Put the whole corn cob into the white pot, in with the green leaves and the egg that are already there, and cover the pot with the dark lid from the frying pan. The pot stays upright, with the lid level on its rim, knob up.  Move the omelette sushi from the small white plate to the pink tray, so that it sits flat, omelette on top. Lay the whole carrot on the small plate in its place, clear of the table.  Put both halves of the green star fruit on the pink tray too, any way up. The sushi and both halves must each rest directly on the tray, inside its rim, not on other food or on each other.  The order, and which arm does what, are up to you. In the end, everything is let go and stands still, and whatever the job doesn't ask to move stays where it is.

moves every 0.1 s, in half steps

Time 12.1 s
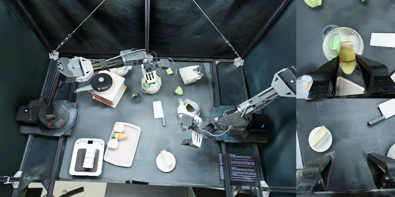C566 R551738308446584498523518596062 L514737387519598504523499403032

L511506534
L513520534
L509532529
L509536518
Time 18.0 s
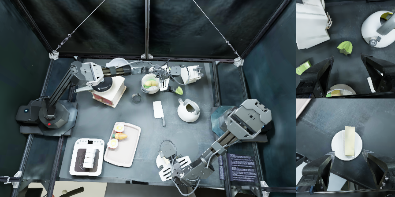C566 R535743277486592537589496545062 L550741380566575496494499400062

R497490497 L517510487
R497490497 L512502489
R497492497 L511500485
R498494499 L511498485
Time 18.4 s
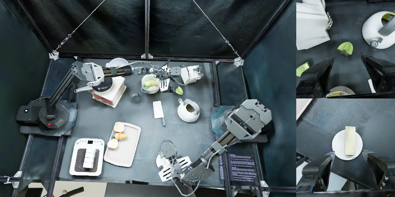C566 R534743277485591538589496545062 L550741380567574496495499400062

R499494498 L511500487
R498494499 L511500487
R498496501 L509502487
R499494498 L511500487
R498494499 L511500487
R498494499 L511500487
R498494499 L509502487
R498496499 L509500487
R498496501 L509502487
R499496498 L509500487
R498494499 L509500487
R498496499 L509502487
R498494499 L509502487
R498496499 L511500485
R498496499 L509498487
R498496499 L508498492
R499494498 L507498494
R499494498 L506502492
R498494499 L506502490
R498496501 L506500492
L506502490
R499496498 L506500492
R498496501 L506502490
R499494498 L506500490
R499494498 L506502492
R499494498 L506502490
R498496501 L506502492
L506500492
L506500492
L506500492
L506500490
L506500492
L506500492
L506500492
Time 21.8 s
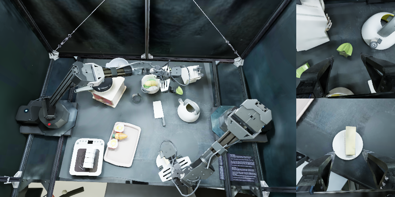C566 R534742277485592537589497545062 L551741380567574496494499400062

L504500493
L504502493
L504502493
L502502493
L504500493
L505500495
R501518510500496500500 L505500495
R500534523500492500500 L505500495
R500550533501494498500 L502498493
R497558536 L504498491
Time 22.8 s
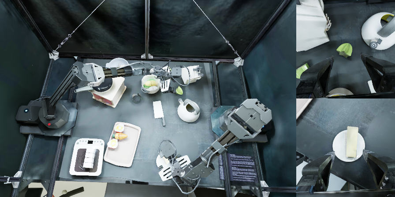C566 R534745277482592535588499548062 L551741380567574495494499400062

R495556536 L502500493
R498558533505500495500 L502502493
R505546526505500495500 L502500493
R506530521505500495500 L502500493
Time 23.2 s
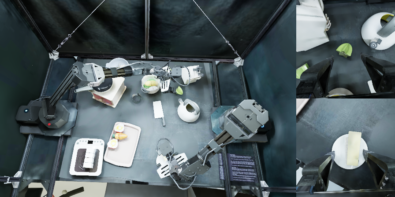C566 R532751280481592534587500549062 L551741379567574495494499400062

R509522518505502495500 L502500493
R509522518505502495500 L502500493
R509524518505502495500 L502498493
R509522518505502495500 L503500495
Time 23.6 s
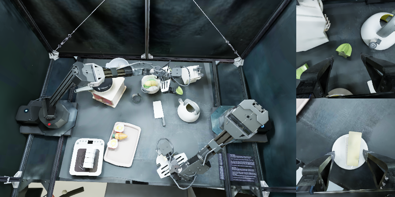C566 R531751280481592534587500550062 L551741379567574495494499400062

R508520516505502495500
R511522518505502495500
R511522518505504495500
R509522518505504495500
R509520518505502495500
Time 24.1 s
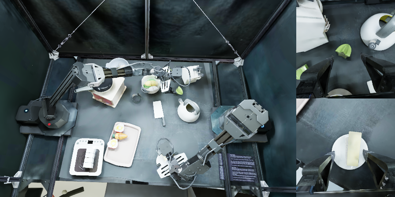C566 R531751280481592534587500550062 L552741379568574495494499400062

R508520516505502495500
R509520518505502495500
R509520518505502495500
R509520518505502495500
R510520516505504495500
R508520516505502495500
R510520516505502495500
R508520516505502495500
R510520516505502495500
R510520516505504495500
R509520518505502495500
R508520516505502495500
R508520516505502495500
R510528524505502495500
R514540531505502495500
R514538529505504495460
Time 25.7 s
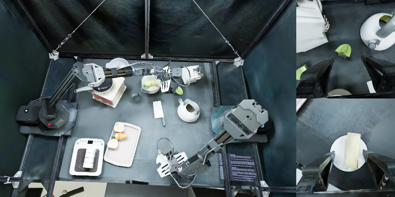C566 R532753282480592534587500550056 L552741379567574495493499400062

R510528524505504495460
R511522520505504495471
R511522518505502495488
R511522518505502495488
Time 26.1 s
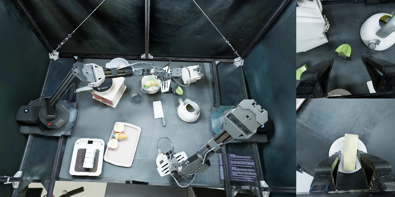C566 R532753282480592534587500550033 L552741379567574495494499400062

R508520516505502495488
R511496518505502495490
R511470518505502495490
R500450515503500495490
R484436510501498498490
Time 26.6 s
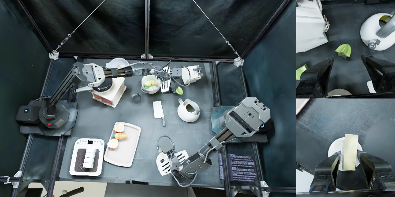C566 R533748283482592536586497550033 L552741379567574495494499400062

R443444511499488498490
R406452512500478500490
R374466516500460500490
R362480517501448498490
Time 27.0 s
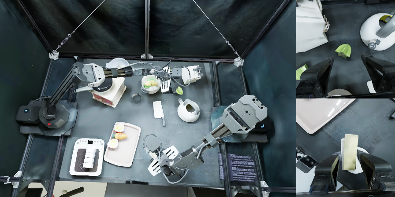C566 R516738284475592531574497567033 L552741379567574495494499400062

R357486514502438499490
R359488514500434500490
R362488511498442501490
R368490510498450501490
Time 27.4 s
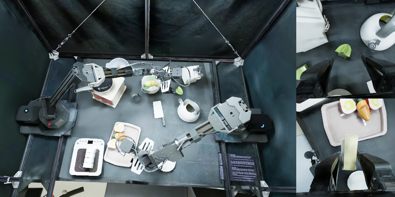C566 R492734286466592520541496591033 L552741379567574495494499400062

R386506507498468499490
R404520504498480499490
R434532501498490499490
R457536501498494501490
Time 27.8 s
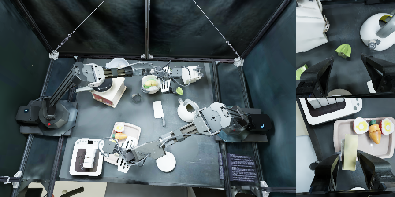C566 R478736286464592515529496596033 L552741379567574495494499400062

R478526502
R486514504
R491506504
R491504504
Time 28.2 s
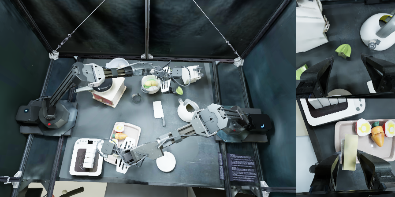C566 R476739285464592514528497596033 L552741379567574495494499400062

R491508506
R493506506
R494506508
R494506508
R494506508
R494506508
R495506505
R493506506
R495506505
R494506508
R496508507
R494506508
R494506508
R489522513500498500490
R485540521
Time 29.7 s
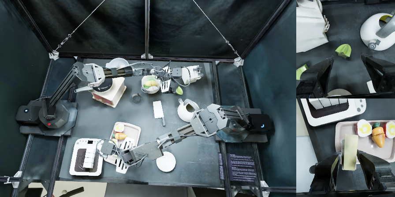C566 R476739285463592514527497596033 L552741379567574495494499400062

R487556520
R491564521
R498572517
R501574512
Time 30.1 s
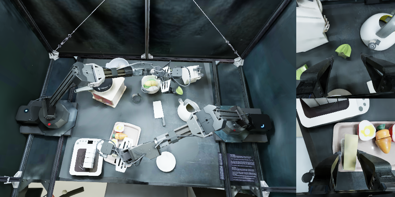C566 R474747287462592513525497597033 L552741379567574495494499400062

R501564510
R501554510
R503538510
R503526512
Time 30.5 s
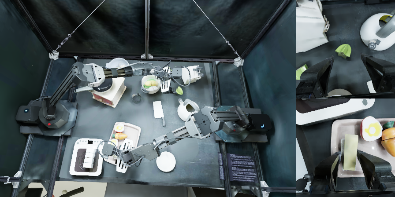C566 R474754287462592513525497597033 L552741379567574495494499400062

R503518512
R503516512
R504516514
R503516512
R503516512
R505516511
R503514512
R503516512
R505514511
R503514512
R505516511
R505520511
R505526511
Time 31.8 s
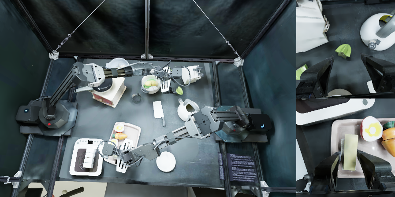C566 R473754287462591513525497597033 L552741379567574495494499400062

R505526511501500496514
R505524511499500496514
R504518509499502496511
R502514508
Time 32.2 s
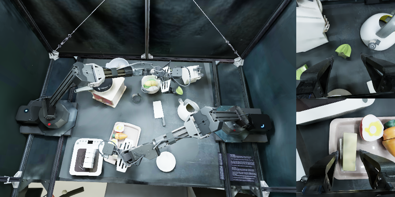C566 R474756287462592513526497597046 L552741379567574495494499400062

R502512508
R502510508
R506486507
R512464505
R515440502
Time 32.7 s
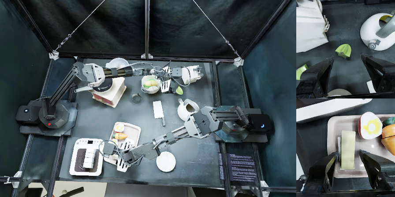C566 R475755288464593513527496596046 L552741379567574495494499400062

R513416501
R516414514498494501500
R518422530498488499500
R520436563498480494494
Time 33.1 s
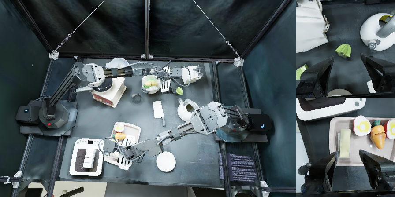C566 R478744290465593511520496598045 L552741379567574495494499400062

R518448594497474490494
R517458605497474490494
R517462599496478491500
R515478573496484493500
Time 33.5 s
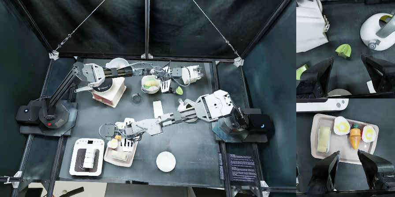C566 R481738307470595506504495600039 L552741379567574495494499400062

R515496550497488495500
R509514529498492499500
R505522513
R501510504
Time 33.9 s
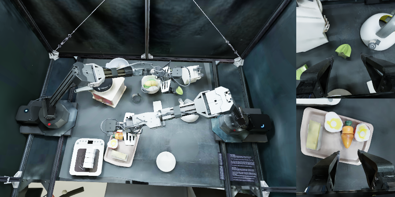C566 R482741312472596504499496600039 L552741379567574495494499400062

hold
hold
hold
hold
R501496504
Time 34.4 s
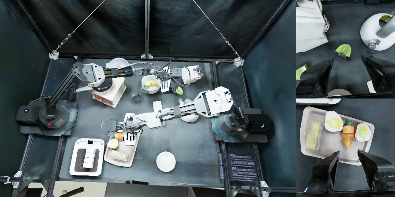C566 R482741312472596504499496600039 L552741379567574495494499400062

R499494502
R499494504
R499494502
R500494500
R498494501
R498494501
R500496500
R498492501
R500496500
R500494500
R499492502
R496508499498508501500
R495526495498516501500
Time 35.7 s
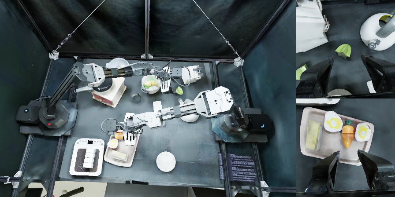C566 R482741313471596503502497600039 L552741379567574495494499400062

R489538497500516500500
R490556494501510498500
R490564494501506498500
R485558491
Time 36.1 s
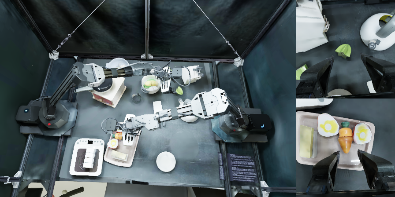C566 R481747314471596506508497600039 L552741379567574495494499400062

R487550489
R489542488
R489526490
R491514490
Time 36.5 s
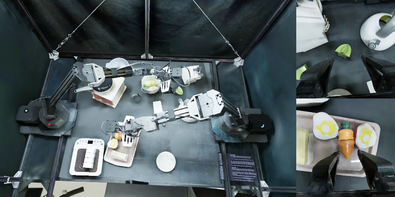C566 R480754313472596506509496600039 L552741379567574495494499400062

R494510491
R496510491
R496508491
R496508491
R497508490
R496510493
R497510490
R497508490
R496508491
R496508491
R497508490
R497510490
R497508490
R497510490
R497510490
R494514483
R491520480
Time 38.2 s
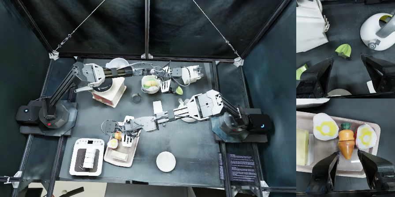C566 R479754313472596506509497600039 L552741379567574495494499400062

R491518480499498498473
R494514483499498498473
R496510486500500500484
R497510490500500500486
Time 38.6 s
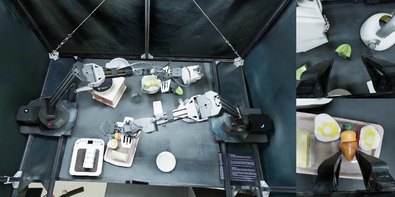C566 R478755312472596506509497600026 L552741379567574495494499400062

R497508490500498500486
R499510488499498498486
R499486488
R499462490
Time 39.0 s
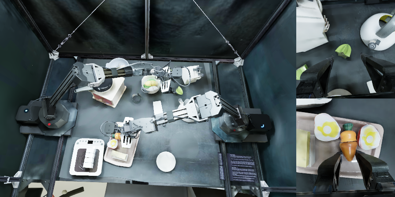C566 R479754312473596506509497600026 L552741379567574495494499400062

R503444487
R506430484
R535432466500494506490
R565442450499492504490
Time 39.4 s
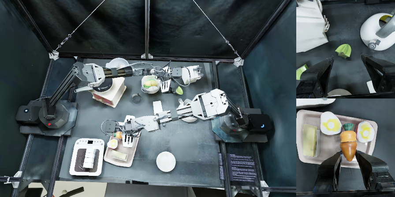C566 R483746311473596506508496600026 L552741379567574495494499400062

R599464435499486502490
R618480428501482502490
R628486427501478502490
R630490429500476500490
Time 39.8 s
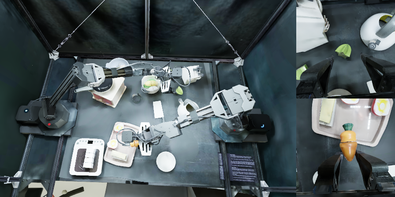C566 R503741300471596503497496600026 L552741379567574495494499400062

R633494430500476500490
R629494433500476500490
R624500437499480498490
R617504441499484498490
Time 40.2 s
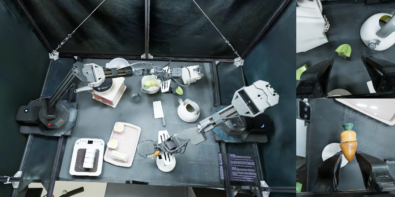C566 R522739290471596498485497599026 L552741379567574495494499400062

R599518453501490498490
R583528460501492498490
R554538476501494498490
R531542486
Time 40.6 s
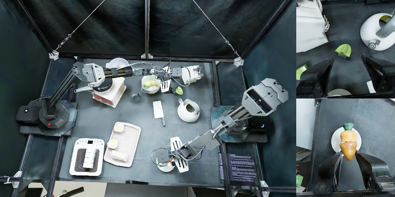C566 R537741283470595496479498598026 L552741379567574495494499400062

R517532494
R510524499
R510522497
R509518496
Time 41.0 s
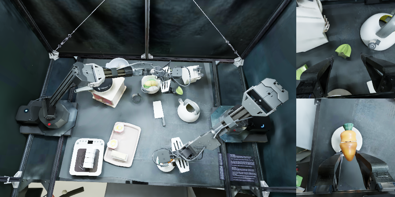C566 R537742282470595496479498598026 L552741379567574495494499400062

R510520497
R510520497
R508518498
R508518498
R508520498
R508520498
R508518498
R508518498
R508518498
R516536498
R524550496
R520562497
R514566498
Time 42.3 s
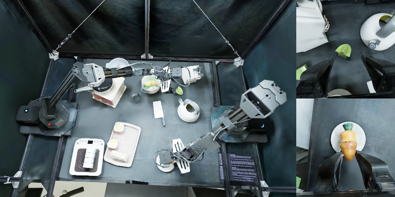C566 R539748282470595496479498598026 L552741379567574495494499400062

R510560499
R508550500
R508536500
R509524502
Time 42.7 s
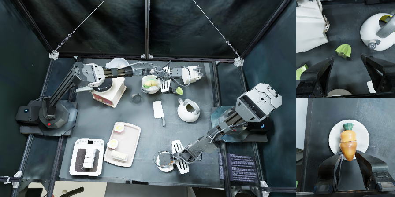C566 R539754282470595496479498598026 L552741379567574495494499400062

R508516500
R509516502
R509514502
R508516500
R508516500
R509516502
R509516502
R508514500
R509516502
R509516502
R509516502
R508514500
R509514502
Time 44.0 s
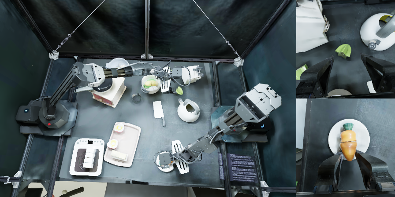C566 R539755282470595496479497598026 L552741379567574495494499400062

R506510500
R506510500
R506510500
R506512500
R506510500
R506510500
R506508500
R504508501
R504508501
R506510500
R504508501
R506510500
R506510500501500498514
R504506499501500498512
